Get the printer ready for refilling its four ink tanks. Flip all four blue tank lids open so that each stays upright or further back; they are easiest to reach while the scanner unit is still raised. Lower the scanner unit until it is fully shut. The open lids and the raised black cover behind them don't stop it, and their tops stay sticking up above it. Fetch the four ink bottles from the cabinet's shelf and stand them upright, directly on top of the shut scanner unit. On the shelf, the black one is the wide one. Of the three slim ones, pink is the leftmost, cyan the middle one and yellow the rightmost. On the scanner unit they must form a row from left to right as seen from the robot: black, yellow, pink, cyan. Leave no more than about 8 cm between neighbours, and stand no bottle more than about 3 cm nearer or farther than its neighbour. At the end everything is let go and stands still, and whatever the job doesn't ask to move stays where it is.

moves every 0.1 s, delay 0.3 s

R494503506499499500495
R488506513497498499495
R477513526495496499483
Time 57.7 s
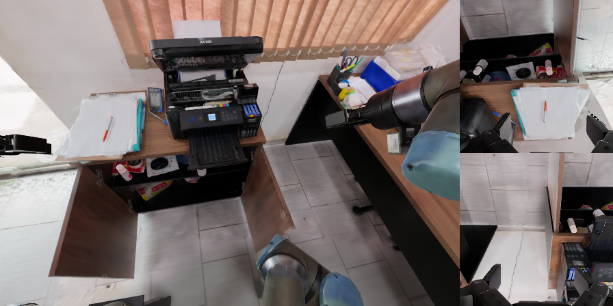C556 R579588336494586551401502484087 L398592309491588547401498485087

R471516534493495498488
R462521543492493498473
R458522547491493498484
R456524550490492498470
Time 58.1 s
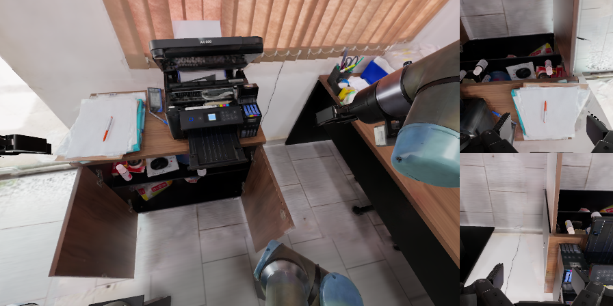C556 R574591342493588547402503481077 L398592309491588547401498485087

R456524550490493498483
R456524550490492498470
R455524550491493498483
R460522544491493498475
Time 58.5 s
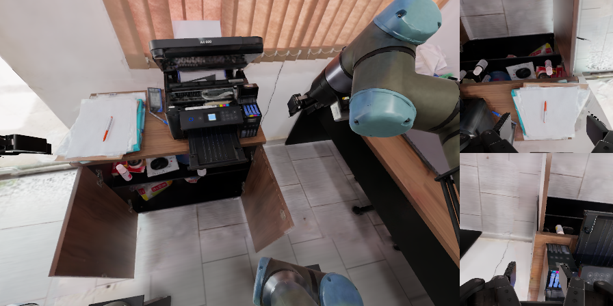C556 R559599359491593535404502471049 L398592309491588547401498485087

R465520539492494498484
R476514527495496499485
R483510520497497499494
R492504509498499499495
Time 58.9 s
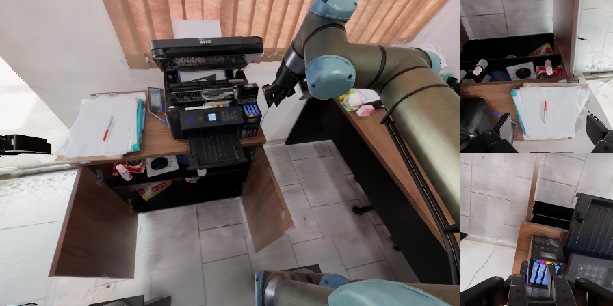C556 R543608376491597523407501462020 L398592309491588547401498485087

R496501504
hold
hold
hold
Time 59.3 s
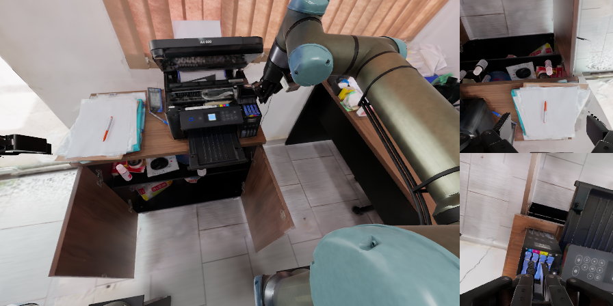C556 R538611383492598519409500459010 L398592309491588547401498485087

R501506500499502500500
R501511500497505499500
R502522500494510498500
R501528500492513497500
R502532501492513497500
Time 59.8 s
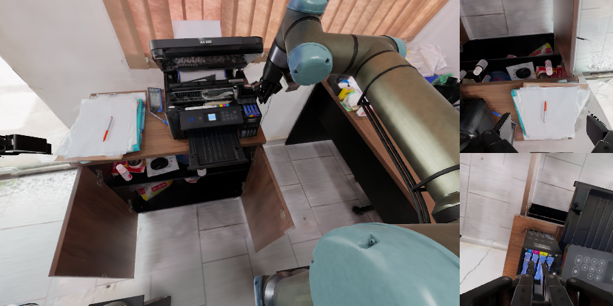C556 R538612383492598518408500461010 L398592309491588547401498485087

R501532502492511498500
R501529503494507499500
R499526503495504499500
R499520503
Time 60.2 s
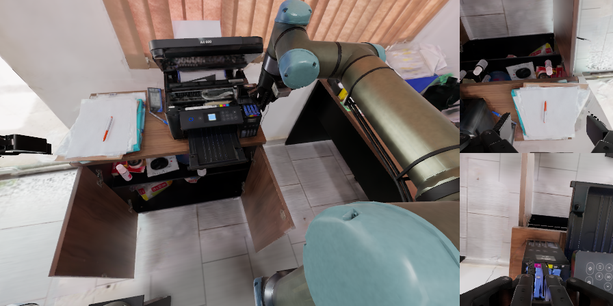C556 R538622383497600510403500475010 L398592309491588547401498485087

R499518502498500499500
R500511501
R500508501
R500503500
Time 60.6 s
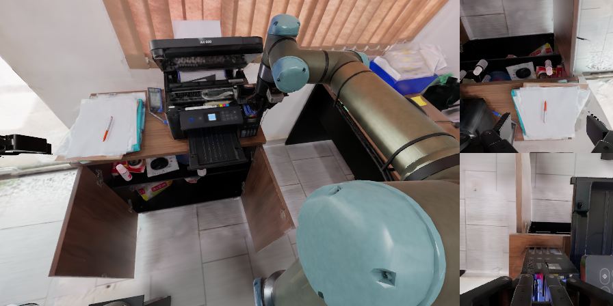C556 R538630384499600504402500480010 L398592309491588547401498485087

R500503500
hold
hold
hold
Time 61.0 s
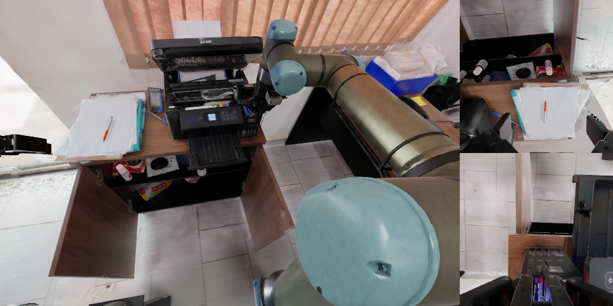C556 R538633384499600504402500479010 L398592309491588547401498485087

hold
hold
R500502501
R500502501
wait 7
R499501501
R499499502
R499499503
R500500503
R500500502
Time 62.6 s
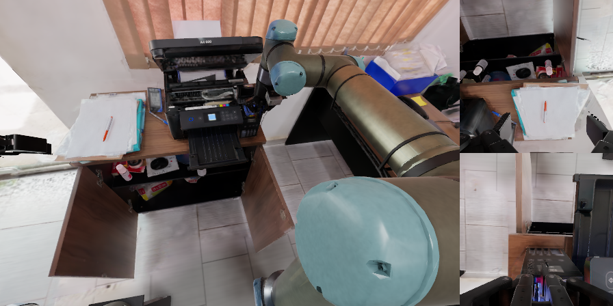C556 R538633384499600504402500479010 L398592309491588547401498485087

hold
hold
hold
R500499501
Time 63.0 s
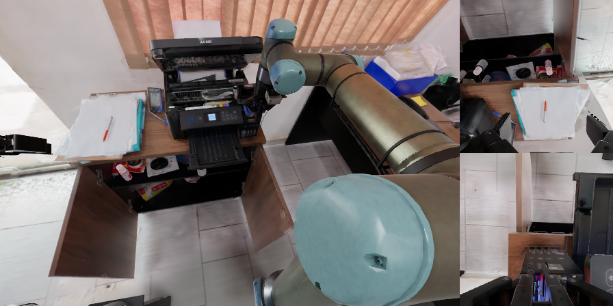C556 R538633385499600504402500479010 L398592309491588547401498485087

R500499502
R499499502
R500499502
R500499502
R500499502
R499499502
R499499502
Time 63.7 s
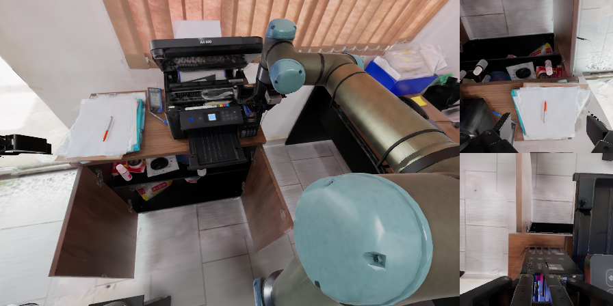C556 R538633385500600503402500479010 L398592309491588547401498485087

R500499502
R500499502
R499498502
R499497502
R499495502
R499494503
R499494503
R499494503
R500496501
R500497499
R500502498
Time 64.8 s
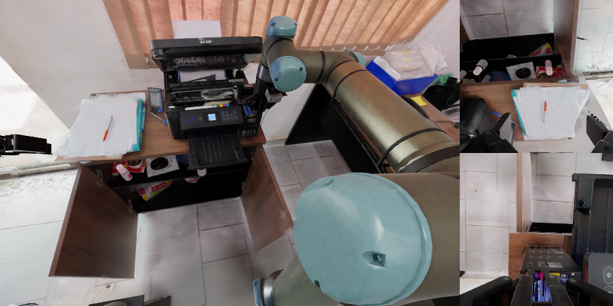C556 R538631385500600503402500479010 L398592309491588547401498485087

R500504498
R500504500
R500502501
hold
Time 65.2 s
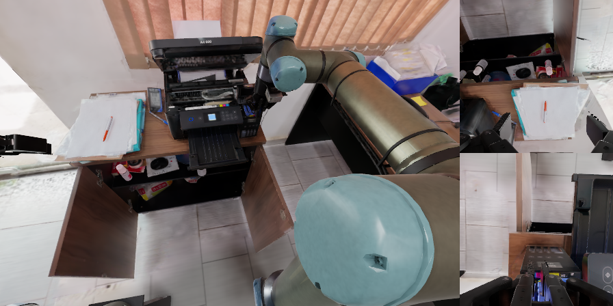C556 R538632385500600503402500479010 L398592309491588547401498485087

R500500502
R500498502
R500497502
R500495502502501501500
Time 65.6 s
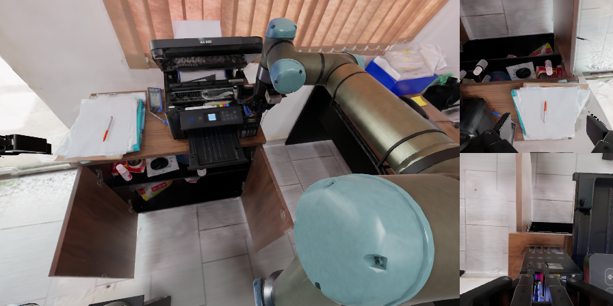C556 R538632385500600504402500479010 L398592309491588547401498485087

R500494502504501501500
R499492503506500502500
R499491503508500502500
R500491504509500502500
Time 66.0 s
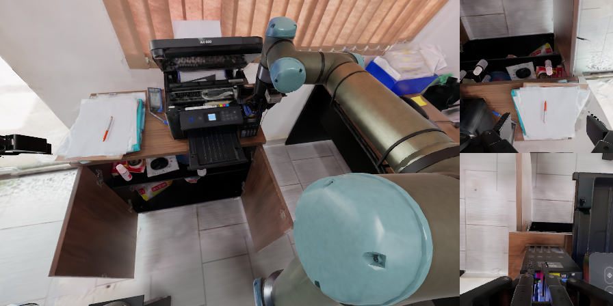C556 R538632385499600504402500479010 L398592309491588547401498485087

R500490504511501502500
R500489506511500503500
R499489506512500503500
R499489508512500503500
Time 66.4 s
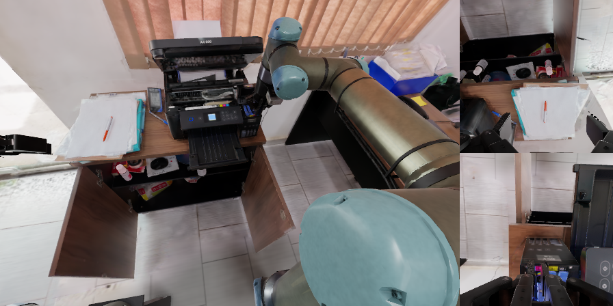C556 R537629387497599514402500479010 L398592309491588547401498485087

R499489508512501502500
R499489509512500503500
R499489510511500503500
R498490512511500503500
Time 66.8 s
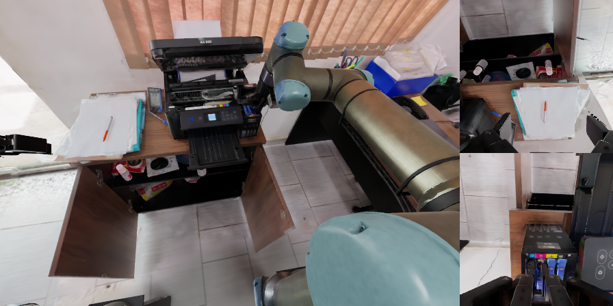C556 R537626389494596528402500479010 L398592309491588547401498485087

R498491514510501502500
R497493515509501502500
R497493516507500502500
R497497517506500501500
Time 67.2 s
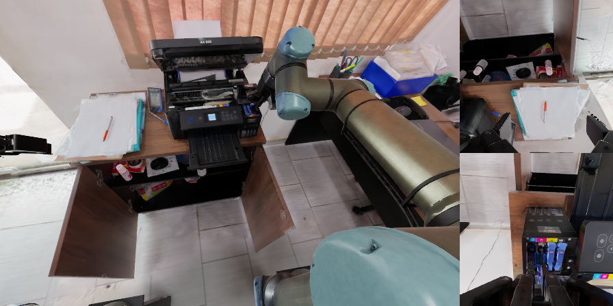C556 R536623393491591541402500479010 L398592309491588547401498485087

R497499517506500501500
R497500516505500501500
R497502514503500501500
R497503511502500501500
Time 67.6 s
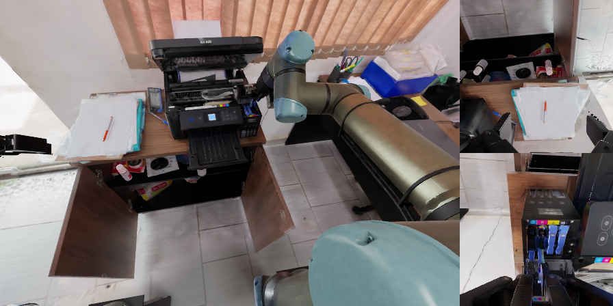C556 R535621399489586550402500479010 L398592309491588547401498485087

R498501509503500501500
R499500505
R499501502
R502499492497500499500
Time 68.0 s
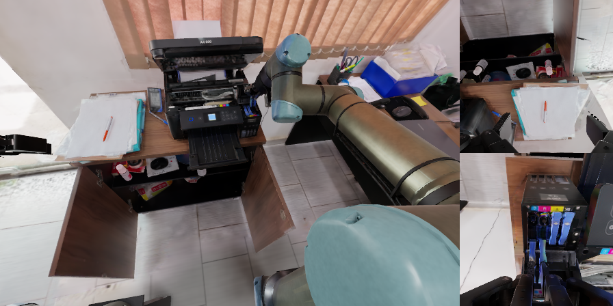C556 R534622403489584553402500479010 L398592309491588547401498485087

R504498483494500499500
R506495468489500498500
R507493461487500497500
R502497462481500495500
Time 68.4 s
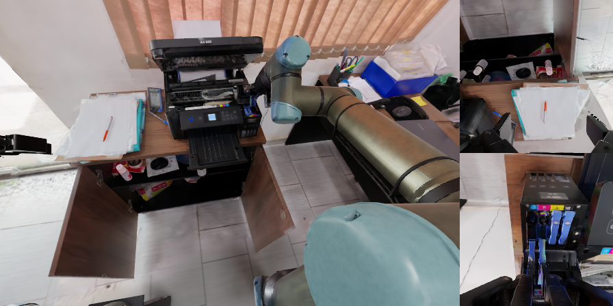C556 R534622403489584552402500479010 L398592309491588547401498485087

R495503468478500495500
R488508476475500495500
R488511478475501495500
R490516487481500496500
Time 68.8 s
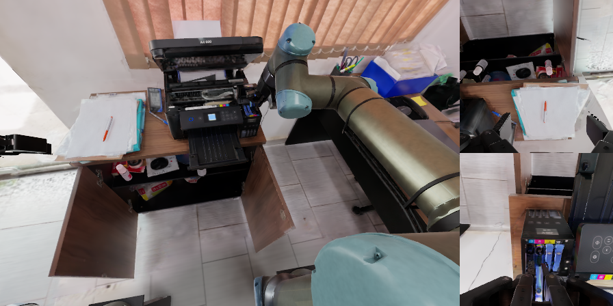C556 R535622389493593535402500479010 L398592309491588547401498485087

R493520493487500497500
R496521499494500499500
R498517502497501499500
R499510503
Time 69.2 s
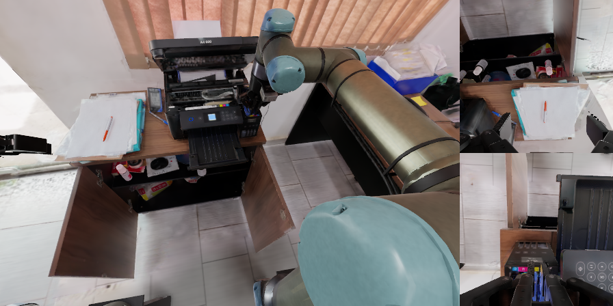C556 R531627382498600507402500479010 L398592309491588547401498486087

R499505504
R499500504
R500499504
R500499502
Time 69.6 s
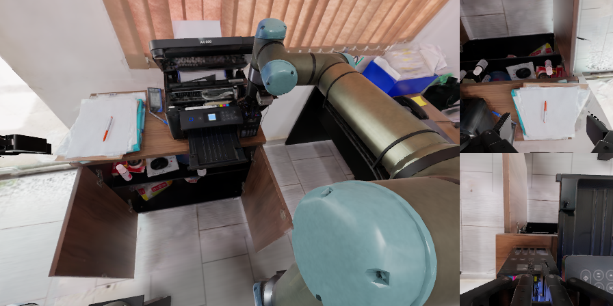C556 R531632383499600503402500480010 L398592309491588547401498486087

R500499502
R500499502
R500499502
R500499502
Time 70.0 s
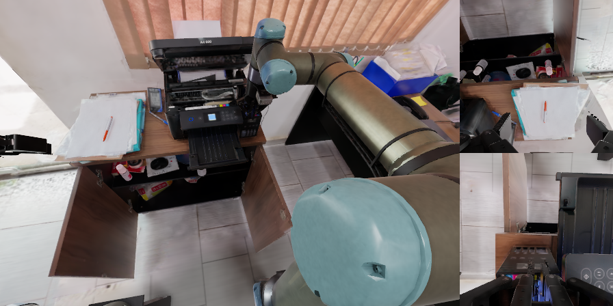C556 R531633383499600503402500480010 L398592309491588547401498486087

R500499502
R500499502
R500499502
R500498502
R500497502
R500495503
R500494503
R499494503
R499494503
R500496501
R500498499
R501502498
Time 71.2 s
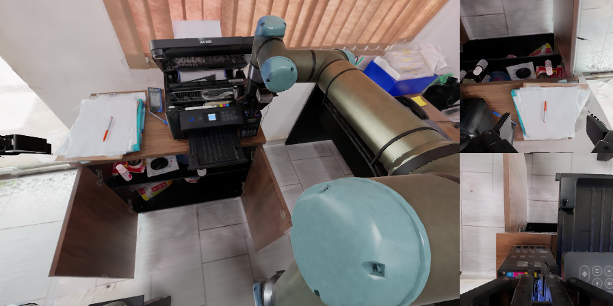C556 R530631384499600503402500480010 L398592309491588547401498486087

R501504498
R500504500
R500502501
R500500502
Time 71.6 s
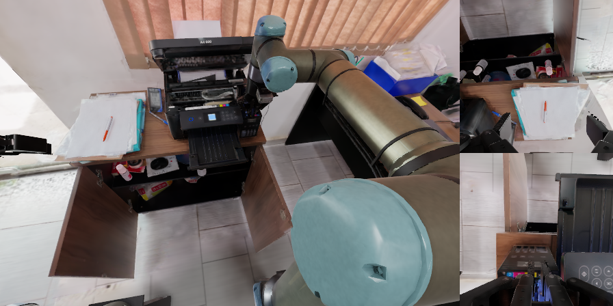C556 R530631383499600503402500480010 L398592309491588547401498486087

R500500502
R500498502
R500496502
R500494502502500501500
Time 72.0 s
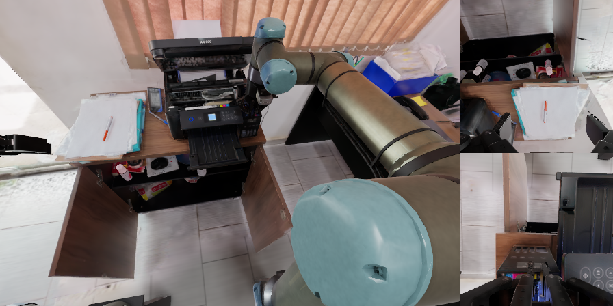C556 R530632383499600503402500480010 L398592309491588547401498486087

R500494502504500501500
R499492503507500502500
R499492503508500502500
R499491504509500502500
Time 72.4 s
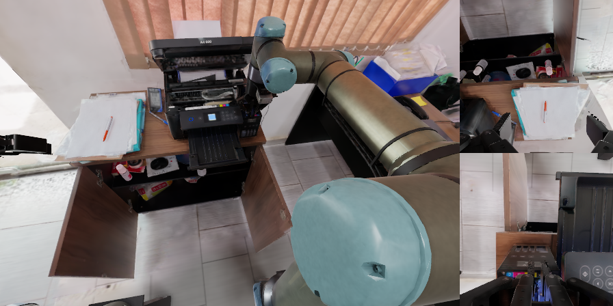C556 R530631384499600504402500480010 L398592309491588547401498486087

R500490504510500502500
R500489506512500502500
R500489506512500503500
R499489508512500503500
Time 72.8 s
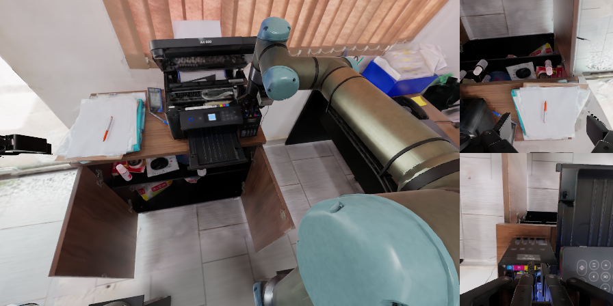C556 R530629385497599514402500479010 L398592309491588547401498486087

R499489508512500503500
R499490510512500502500 L505497508
R499490510511500502500 L509494515
R498491512510500502500 L518487530
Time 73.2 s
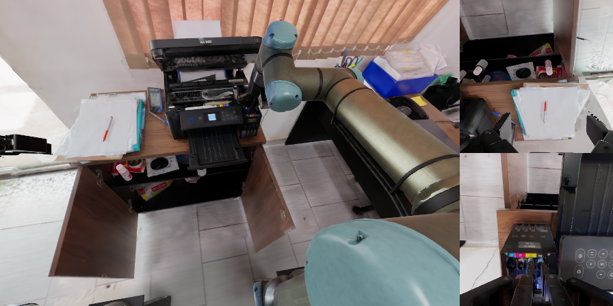C556 R529626387494596528402500479010 L398592309491588547401498486087

R498491513510500503500 L523483538501500500500
R498492515509500502500 L531479551502501500494
R498493516508501502500 L534477556502501500494
R497495517506501501500 L537475560502501500490
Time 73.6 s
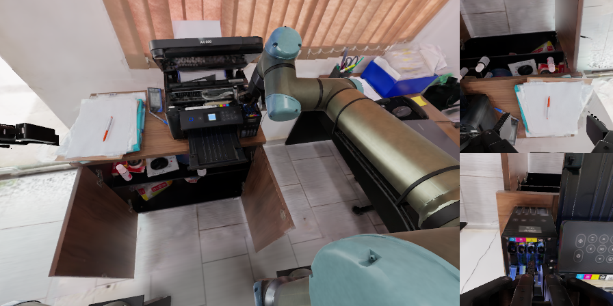C556 R529623391491591541402500479010 L402589315491588547401498485087

R496499517506500502500 L537475559
R496501516504500501500 L537476559501500499494
R497501515504500501500 L536476559501500499500
R498502511 L536476559502500500494
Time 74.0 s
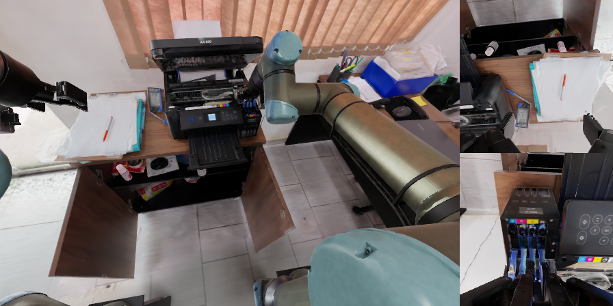C556 R528621397490586550402500480010 L414581335492587549401498486079

R498502509503500501500 L536476559
R499501505 L537476559501501500494
R500500502 L536476559
R505497491 L537476559501501499494
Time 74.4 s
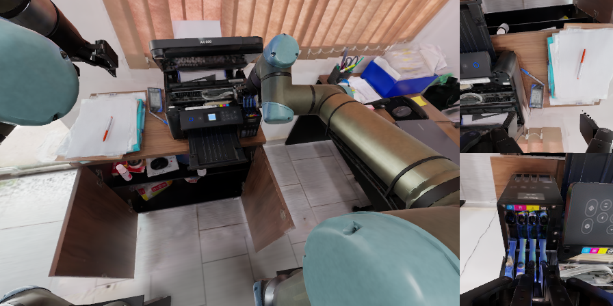C556 R527622402489584553402500479010 L428572357492586551401499487073

R509495482 L537476559502500500500
R518489465501500500500 L536481559502500500494
R524485454502501500500 L534486558
R534481444502504500500 L529501556
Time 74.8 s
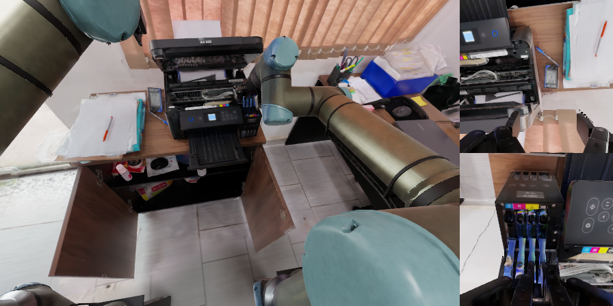C556 R527622401488583554402500479010 L441563379493585552401500487067

R540480441501506501500 L525513553501501500500
R545480440501508501500 L518527545
R546481441500509500500 L514530539
R541483448500509500500 L507526527
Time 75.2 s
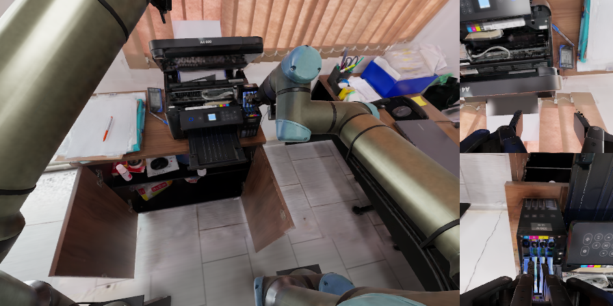C556 R536617384490582556402500482010 L453560400493584554401500488062

R537484454500507500500 L505519520
R526488467501505500500 L502509509
R519492476500504500500 L501504504
R509496489
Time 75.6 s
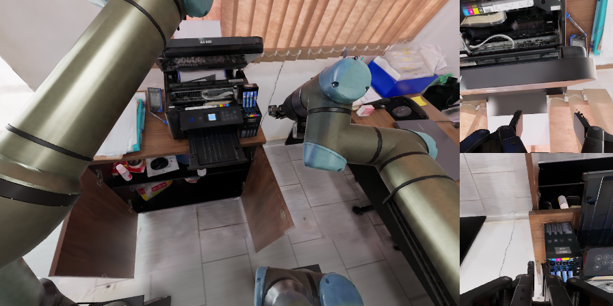C556 R552610364496582557400500493010 L458569412494584554401500488062

R505498495
hold
hold
L501506494
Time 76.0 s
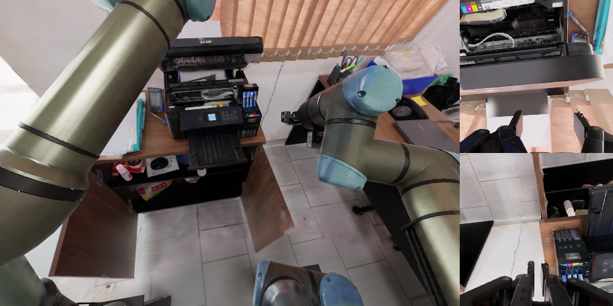C556 R558608356498582557400500497010 L458571414494584554401500488062

L502512488
L504519480
L505520478
L506527473503500500500
L507532471505500501500
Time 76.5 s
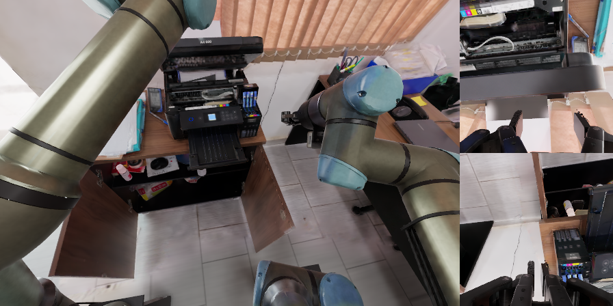C556 R558608356498582557400500497010 L458574411494584554401500488062

L507538470506500501500
L507540473505500501500
L506542476505500500500
L505544478505500501500
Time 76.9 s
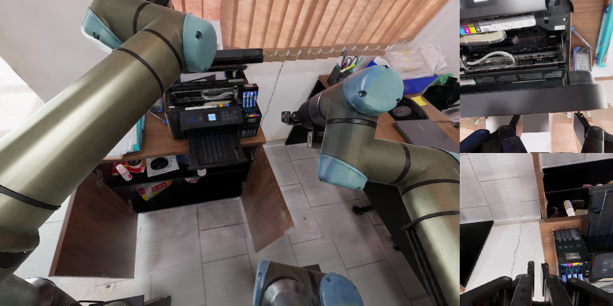C556 R558608356498582557400500497010 L460584402493582557401500488062

L504545482505500501500
L504547485505500501500
L503544490505500500500
L502541492506500501500
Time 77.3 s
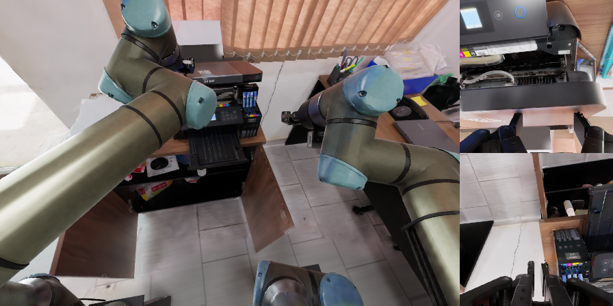C556 R558608356498582557400500497010 L462600393492577563401500488062

L501530495505500501500
L501524496504500501500
L501512499
L501507499
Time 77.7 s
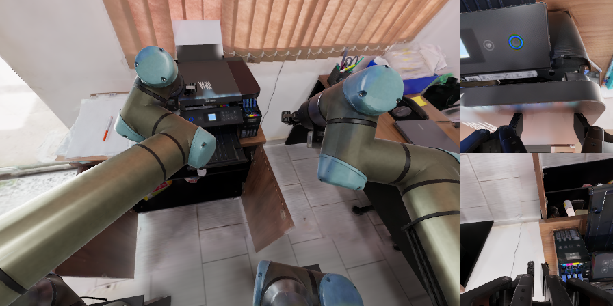C556 R558608356498582557400500497010 L463615390492573568401500488062

L501502500
hold
hold
hold
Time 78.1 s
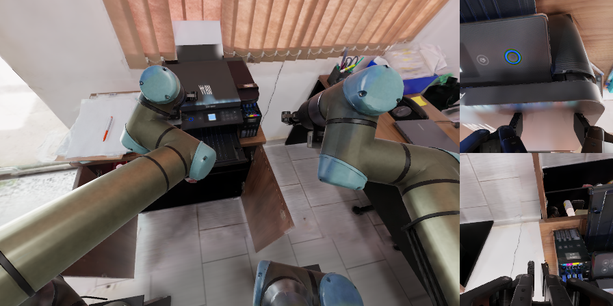C556 R558608356498582557400500497010 L463619389492571570401500488062

L501502500
L500503500
L500502500
L500502500
L500502500
L500502500
L500502500
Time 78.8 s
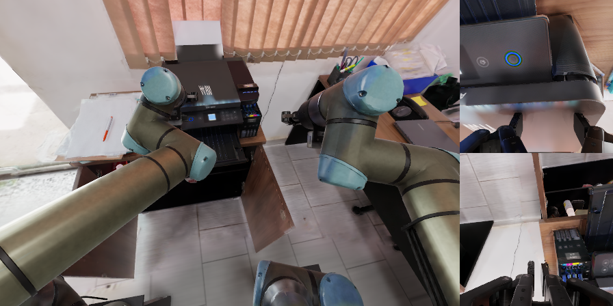C556 R558608356498582557400500497010 L463620389492571570401500488062

L500503500
L500502500
L500502500
L500502500
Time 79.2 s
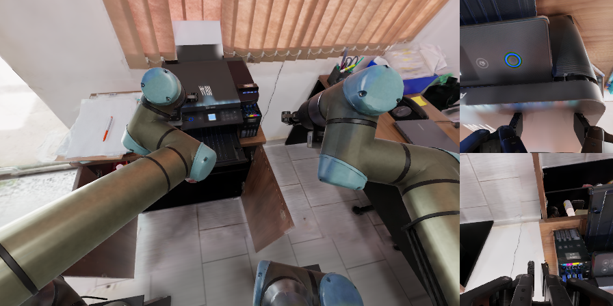C556 R558608356498582557400500497010 L463620389492571570401500488062

L500502500
L500503499
L500504499
L500504499
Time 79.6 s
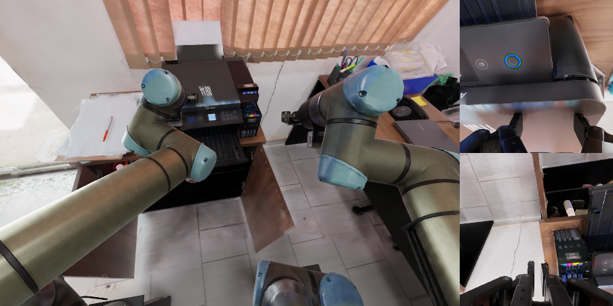C556 R558608356498582557400500497010 L463621389492571570401500488062

L500500500
hold
hold
hold
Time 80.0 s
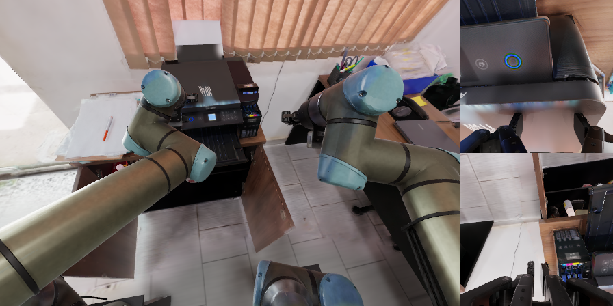C556 R558608356498582557400500497010 L463621389492570571401500488063

hold
L500491497501500500500
L501481494
L498473484503500500500
L495472476504500500500
L486482461507500500500
